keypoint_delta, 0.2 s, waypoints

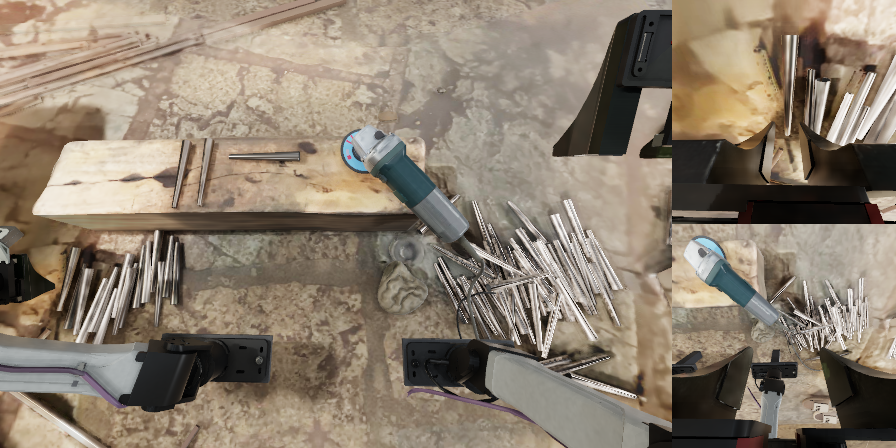R 286 246 154, 3 88 47, 100 -1 -4, 87. L -689 638 29, 2 94 34, 100 0 -5, 31. Camera 703, 0 96 27, 100 0 0

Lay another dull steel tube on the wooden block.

R500500500 L502502499505499500496499500
